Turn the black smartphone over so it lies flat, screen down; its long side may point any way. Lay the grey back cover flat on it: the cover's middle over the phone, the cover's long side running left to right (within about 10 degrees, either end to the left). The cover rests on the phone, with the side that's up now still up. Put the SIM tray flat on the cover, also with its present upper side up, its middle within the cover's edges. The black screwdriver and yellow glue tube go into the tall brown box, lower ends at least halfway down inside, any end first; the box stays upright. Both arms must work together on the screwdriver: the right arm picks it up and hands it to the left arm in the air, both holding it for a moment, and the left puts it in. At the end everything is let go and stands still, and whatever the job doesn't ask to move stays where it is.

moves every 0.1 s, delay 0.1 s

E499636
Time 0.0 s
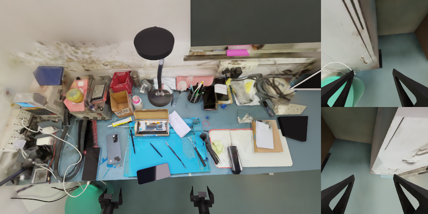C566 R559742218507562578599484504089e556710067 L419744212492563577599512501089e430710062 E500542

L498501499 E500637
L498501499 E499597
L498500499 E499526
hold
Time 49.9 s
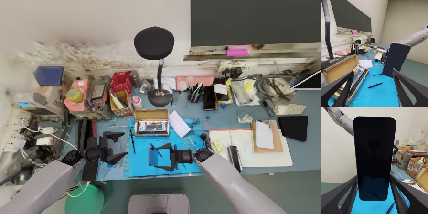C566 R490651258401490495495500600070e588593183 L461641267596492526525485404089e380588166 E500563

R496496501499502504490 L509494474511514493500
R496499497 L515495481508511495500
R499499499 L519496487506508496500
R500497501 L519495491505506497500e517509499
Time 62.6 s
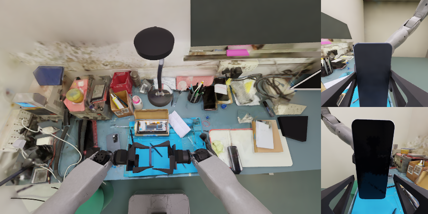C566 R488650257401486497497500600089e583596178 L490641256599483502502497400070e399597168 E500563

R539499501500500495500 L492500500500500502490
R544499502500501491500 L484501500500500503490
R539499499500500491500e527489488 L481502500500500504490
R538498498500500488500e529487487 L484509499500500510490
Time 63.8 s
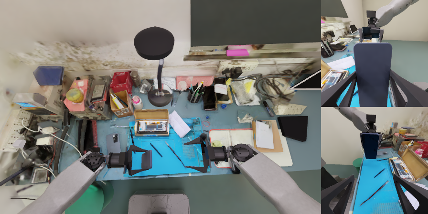C566 R524649260404528497497500600089e611581173 L484653254597525502503496400070e387592166 E500563

R505499498 L496514499501501519490
L496514499501501519490e494495502
L496513500501500519490e496496502
L497514498501500519490
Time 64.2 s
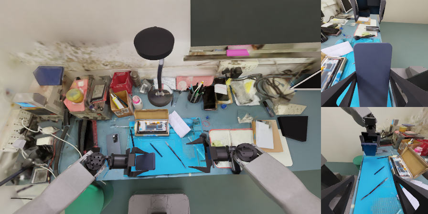C566 R526648260405530497497499600089e613580172 L483660252586550501503496400070e384590167 E500563

L497515498501500519490
L496515499501501519490
L497514501501501519490
L497513502501500519490
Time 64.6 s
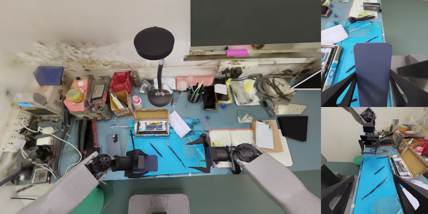C566 R526648260405530497496500600089e613580172 L481668250570572500504496400070e384589169 E500563

L498512502502500519490
L499513501502501519490
L501512502501501519490
L501512502501500519490
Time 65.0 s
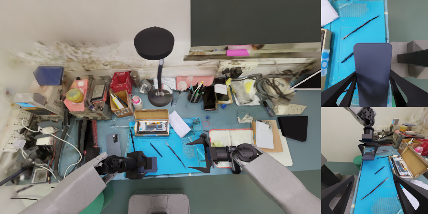C566 R526648259405530497496500600089e613580172 L478676248547588500505497400070e386589174 E500563

L500512502501500519490
L499514502501500518490
L499514502501500517490
L500514504501500511490
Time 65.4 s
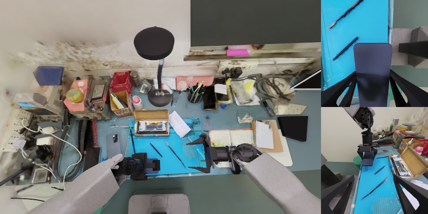C566 R526648259405530497496500600089e613580172 L478682247523597499505498400070e391590179 E500563

L502512505501501504490
R500498500 L500512504
L498510503500500502490e509505496
L498508502e509505495
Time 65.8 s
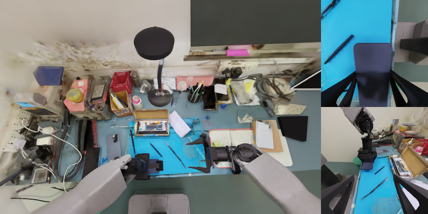C566 R526648259405530497496500600089e613580172 L478687248518598499505498400070e395591181 E500563

L501504501
L503505498
L501507499
L500508500
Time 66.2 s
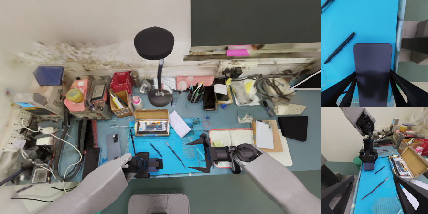C566 R526648259405530497496500600089e613580172 L478689248518598499505498400070e397592180 E500563

L499506500
L500503500
hold
L500500500501500500516
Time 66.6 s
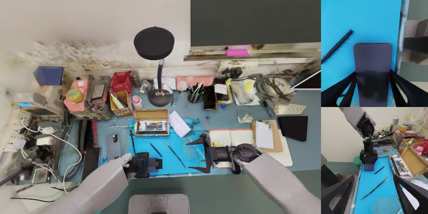C566 R526648259405530497496500600089e613580172 L477691249518598499505498400070e398593180 E500563

L500499500501500500516
L500500499500500501514
hold
hold
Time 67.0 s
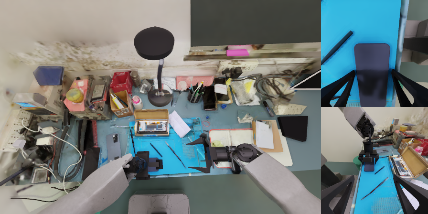C566 R526648259405530497496500600089e613580172 L478691248518598499505498400084e398593180 E500563

L500498501
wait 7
L499485500500499499505
L497471501501498499505
L492469506503492496500
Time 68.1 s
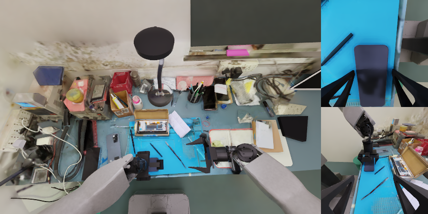C566 R526648259405530497496500600089e613580172 L480686248519598500505499400088e396593179 E500563

L480477511505486494500
L474488509506483494500
L474496499504483494500
L479499495503483493500
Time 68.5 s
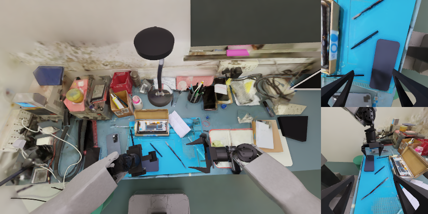C566 R526648259405530497496500600089e613580172 L470678256525596514528507404088e391593170 E500563

L481496499504484492500
L481494504505484492500e501507460
L482494503505483492500e505508461
L481495504505482493500
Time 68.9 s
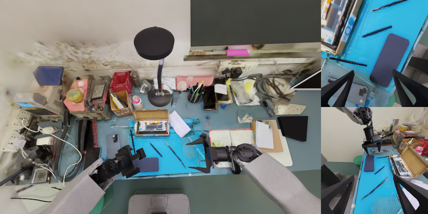C566 R526648259405530497496500600089e613580172 L460675260529591530551512415088e390595157 E500563

L487497498503483492500
L489498499502483492500
L487497502502482493500
L485497504502481495500
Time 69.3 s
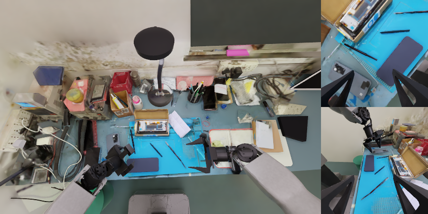C566 R526648259405530497496500600089e613580172 L453674261528587541572510431088e394598145 E500563

L487497503501481495500
L489499502500481495500
L489501500499481495500
L489502500498481496500
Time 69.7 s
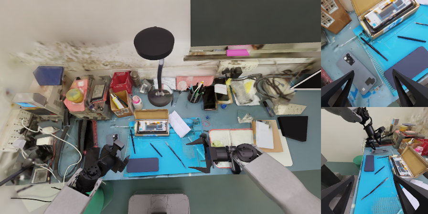C566 R526648259405530497496500600089e613580172 L445673264520584550588507453088e404602138 E500563

L490502500498481497500
L491502501497481497500
L491504501496481497500
L491504501495481497500
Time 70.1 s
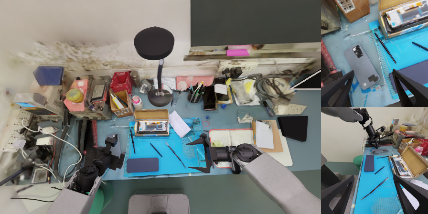C566 R526648259405530497496500600089e613580172 L439673266509586551597504478088e418605134 E500563

L491505500495480498500
L492505500495480498500
L495506500494481497500
L495506501494482497500e537501511
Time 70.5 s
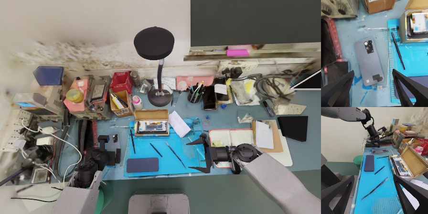C566 R526648259405530497496500600089e613580172 L432676265496589545600502505088e433607136 E500563

L493505503495482498500e533499514
L495507509498487498500
L494511509499492499500
L499513507499496499500
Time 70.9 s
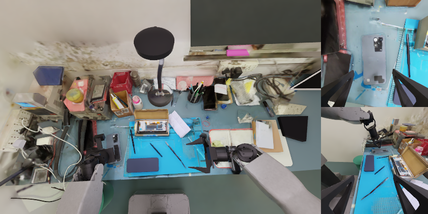C566 R526648259405530497496500600089e613580172 L428679267490591539597500524088e442607140 E500563

L499508504e490499508
L500506504e485499506
L497505505
L493506505
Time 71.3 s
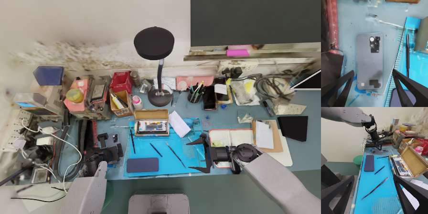C566 R526648259405530497496500600089e613580172 L431683268491592538597499525088e441607143 E500563

L495505504
L498505504e486499506
L497506504e483499506
L495503504
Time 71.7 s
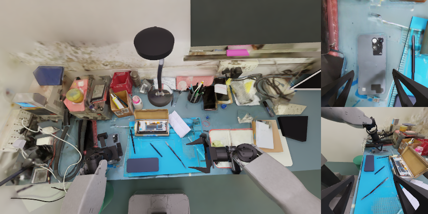C566 R526648259405530497496500600089e613580172 L431686269492592538597498525088e438608144 E500563

L494500503
L498498502
L499498501
hold
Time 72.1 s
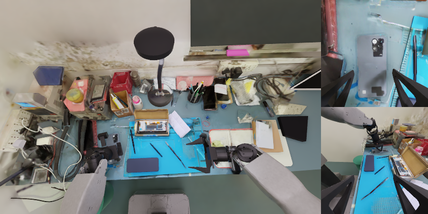C566 R526648259405530497496500600089e613580172 L429686270491592539597499525088e436608145 E500563

L497499500
L494500501
L494501501
L494502502
L496502503e487498505
L498503503e486498506
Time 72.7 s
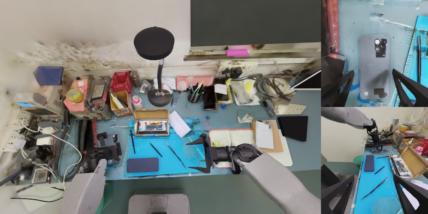C566 R526648259405530497496500600089e613580172 L428688270491592538597499526088e434607146 E500563

L494503504
L495504503
L498504503
L499504503
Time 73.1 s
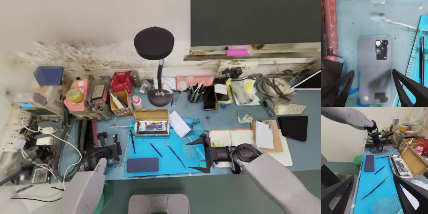C566 R526648259405530497496500600089e613580172 L427690271490592538597500526088e431607148 E500563

L498504503e491498506
L498503503e490498505
L496501503
L496501503
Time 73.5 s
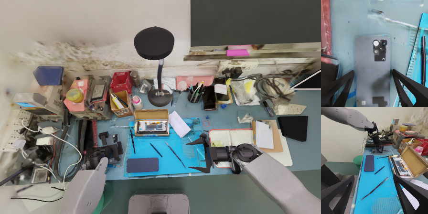C566 R526648259405530497496500600089e613580172 L427692272491592538597499525088e430607149 E500563

L498502502
L498502502
L498503501
L498501499
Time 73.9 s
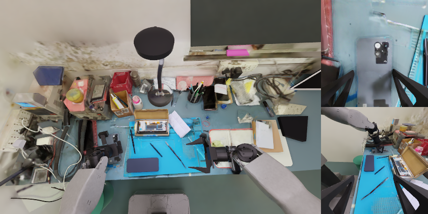C566 R526648259405530497496500600089e613580172 L427692273490592539597500525088e429607150 E500563

L499498498500499500460
L499498497499499500460
L500498498500500500460
L500498500500500500460
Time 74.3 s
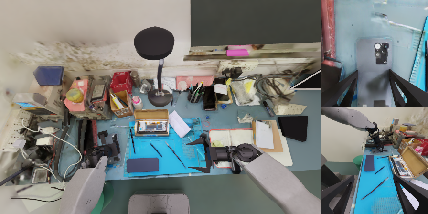C566 R526648259405530497496500600089e613580172 L426692273489592538597500526069e429607150 E500563

L500498500500500500460
L501498500500500500460
hold
L500499501
L500501501
L499503501
L500500500
L500500500
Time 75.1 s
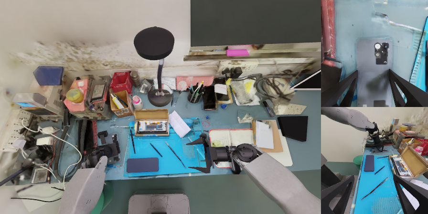C566 R526648259405530497496500600089e613580172 L426692273489592539597500526069e429607150 E500563

hold
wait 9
L500487500
L501476500
L508472498502507500490
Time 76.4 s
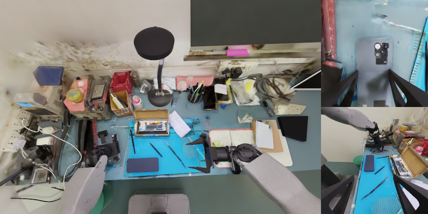C566 R526648259405530497496500600089e613580172 L426689273489592538597501526069e427607149 E500563

L514476495504512500490e471496485
L519486489504517501490e459494485
L511493486503518502490
L510494488504519502490
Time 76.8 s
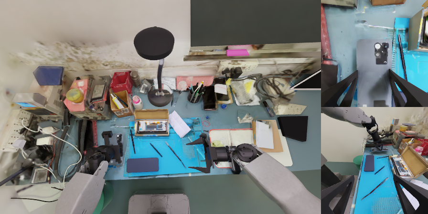C566 R526648259405530497496500600089e613580172 L436684270498590543600499505069e418606145 E500563

L513492490505519502490
L516491491504520502490
L518492491504520501490e458485506
L516492492504520501490e459484510
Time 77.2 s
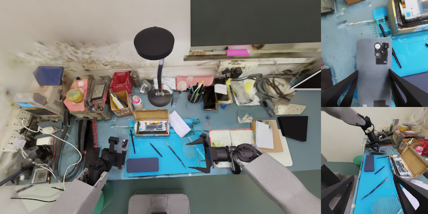C566 R526648259405530497496500600089e613580172 L444684263510589545597501478069e405602143 E500563

L511489496504520502490
L510488499504519502490
L515489498503519501490
L517491496502520501490
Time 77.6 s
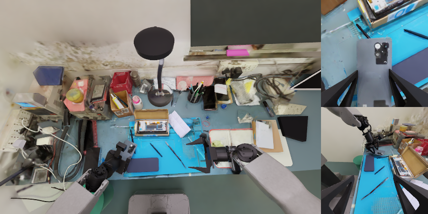C566 R526648259405530497496500600089e613580172 L450683260521587544588503452069e392597147 E500563

L517492495502520501490
L514492497502520502490
L513492498501520502490e480484527
L514492499500520502490
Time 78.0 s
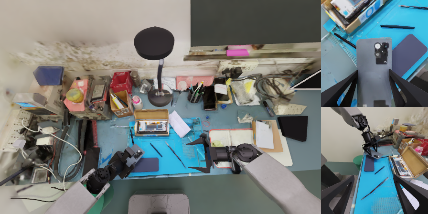C566 R526648259405530497496500600089e613580172 L458683255531588536570504429069e385593154 E500563

L512491501500519502490
L512492502501519502490
L513493501500519502490
L513494499499519502490
